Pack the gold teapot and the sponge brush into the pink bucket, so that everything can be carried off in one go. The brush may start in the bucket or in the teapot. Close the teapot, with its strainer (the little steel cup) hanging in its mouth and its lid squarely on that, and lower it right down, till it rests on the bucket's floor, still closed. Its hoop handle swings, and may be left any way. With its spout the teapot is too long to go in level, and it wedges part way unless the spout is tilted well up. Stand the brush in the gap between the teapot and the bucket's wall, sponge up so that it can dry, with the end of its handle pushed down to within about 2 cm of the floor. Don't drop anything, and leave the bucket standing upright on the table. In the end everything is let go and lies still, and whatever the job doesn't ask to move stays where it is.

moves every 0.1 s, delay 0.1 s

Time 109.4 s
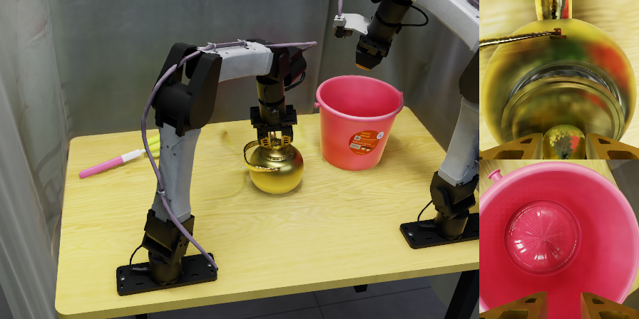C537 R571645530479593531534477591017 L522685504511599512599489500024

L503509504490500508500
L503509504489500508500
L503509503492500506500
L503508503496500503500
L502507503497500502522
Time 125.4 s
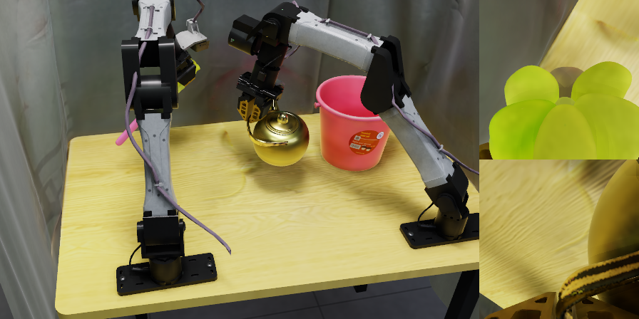C537 R506670511471595490587522456007 L464662545518591536567515427043

R508423482509501516493 L517483503508495486490
R513414481513501518493 L521477506511494484490
R511421483511501517493 L518484503508496486490
R519417484512500518493 L519480502508495484490
R527420486513501516493 L522478505510495483490
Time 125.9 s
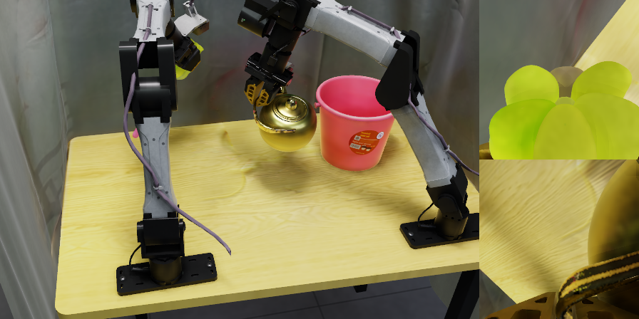C537 R510656507466594501586531459007 L467652548526581552574518436043

R521433489511501514493 L520486503506496486490
R529433490512500514493 L523483501507497484490
R535434493513499515493 L526479505510496483490
R542436497514498514493 L526477505510496482490
R543437501514497514493 L527478503509496482490
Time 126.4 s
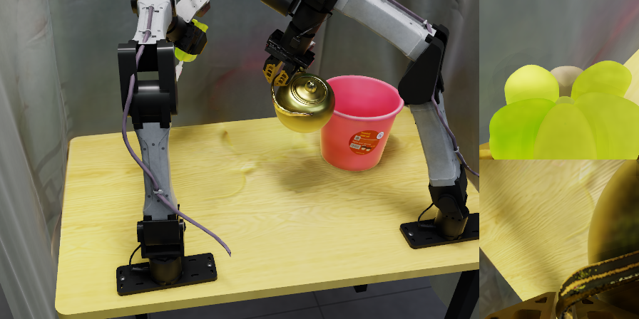C537 R520641505462592514584540463007 L472641553532565569582518445043

R538445505513497513493 L523483502507497484490
R537457511511496510493 L522486502506497485490
R537465514509494508493 L521486503506497485490
R534467513508493508493 L520488503506497486490
R533470513508491509493 L519487503506496486490
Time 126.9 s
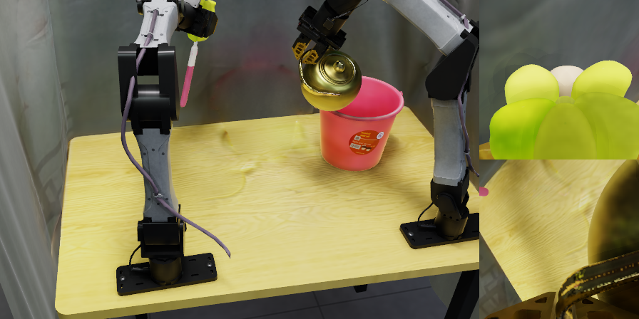C537 R535632512460588524582547467007 L479629557537546581587513453043

R532474512507490510493 L519485504507495486490
R528474511507489510493 L516488504506495487490
R526476512507488510493 L515488504506495487490
R522477512507487511493 L513490505506495488490
R519477511507488511493 L513492505505495489490
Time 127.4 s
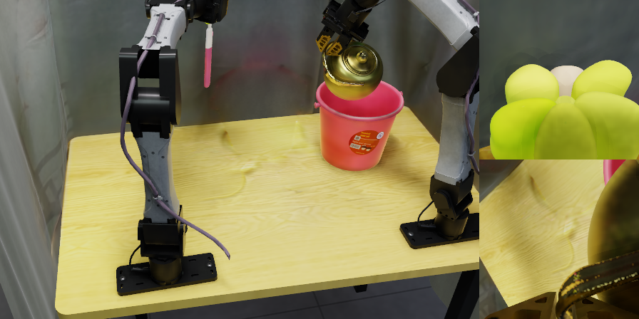C537 R549633524460588525584546470007 L486618559538526589591506459043

R510474502508489511493 L509499503502496492490
R506472498508489512493 L507502502501497493490
R505472497507490512493 L505503501501498495490
R507471499507491512493 L506504501500499496490
R506471499508492511493 L506504500500499496490
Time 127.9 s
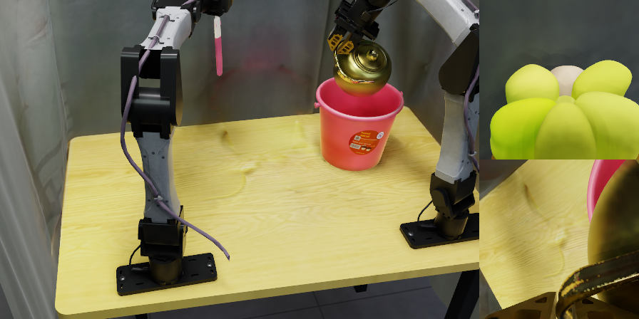C537 R555636531459588523585546475007 L488613561536517592593501463043

R503472497508492511493 L506504500501499497490
R500473494507493510493 L506505500
R499472494507493510493 L505508500
R500472495507494511493 L504508499
R501472497507494511493 L504509499
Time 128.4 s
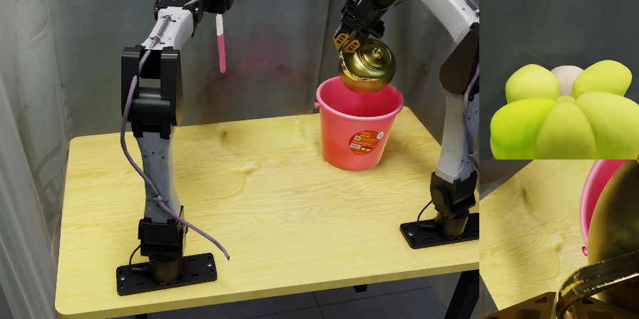C537 R558636533458588522585547478007 L489612562535514593594499465043

R500473497507494510493 L504509499
R497472495507494510493 L505509499
R495472493507494510493 L504507500
R494472492506495510493 L502503499
R494472493506496510493
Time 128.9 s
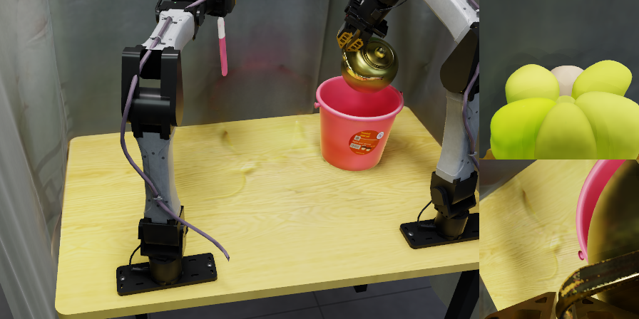C537 R560636534457587522585548479007 L490614562535515592593498464043

R494473493506496510493
R494473493506496510493
R495473493506496509493
R497475494506497508493
R499480495505498506493
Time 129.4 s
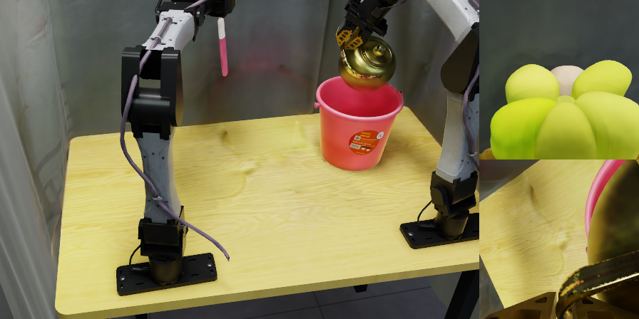C537 R559633534452585522584552482007 L490614561535515592593498464043

R500489497503499503493
R499497500
R499502502
R499503502
R499503502
R499503502
R499503502
R499503502
R499504502
R499504502
R499504502
R499505502
R500507501
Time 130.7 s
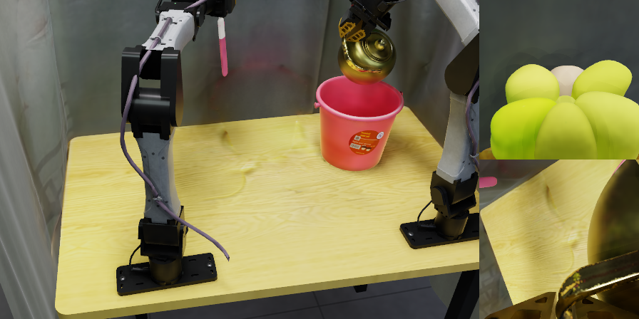C537 R559629532448582525581556485007 L490614561535515592593498464043

R501511500
R502517498
R505522494498501499493
R507520491
R508517488
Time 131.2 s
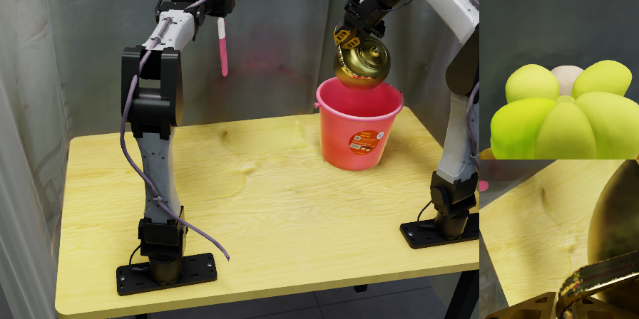C537 R557636535449582524582556485007 L490614561535515592593498464043

R509516488
R508519490500501501493
R508521491
R507522491
R506522491
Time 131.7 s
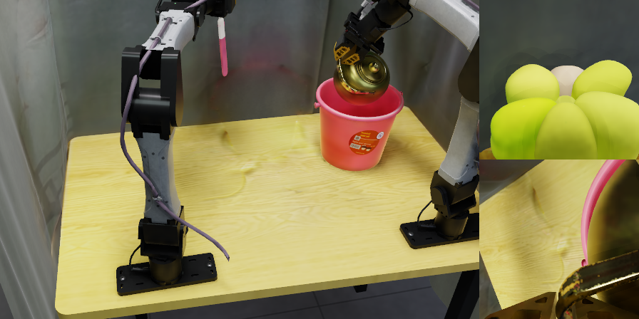C537 R558645534448582525581556485007 L490614561535515592593498464043

R506521491
R506521491
R506521491
R506521491
R506521491
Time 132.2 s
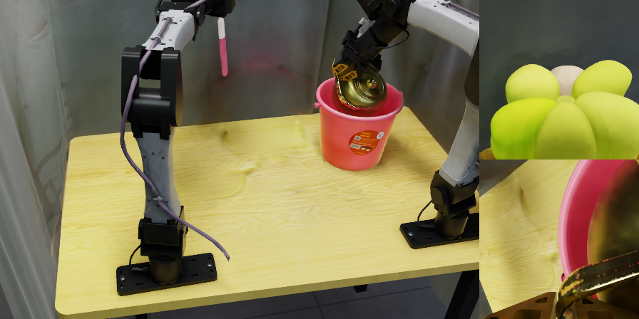C537 R558655534448582525581556484007 L490614561535515592593498464043

R506521492
R506520492
R506520492
R506518492
R506517492
